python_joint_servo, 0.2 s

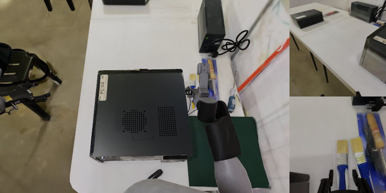R joints 20 4 -24 -81 30 52 -28, 573 -77 27, 68 8 -73, 12 -99 0, 42. L joints 36 54 -44 -83 -32 15 -64, 368 533 163, 72 -40 -56, -48 -88 0, 70. Camera 112 63 831, 42 9 -90, 21 -98 0
right.servo_j([0.354, 0.064, -0.425, -1.410, 0.531, 0.902, -0.487])
right.gripper.move(0.042)
left.servo_j([0.629, 0.941, -0.773, -1.445, -0.554, 0.263, -1.117])
left.gripper.move(0.070)

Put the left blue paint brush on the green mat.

right.servo_j([0.367, 0.065, -0.433, -1.375, 0.529, 0.881, -0.474])
right.gripper.move(0.041)
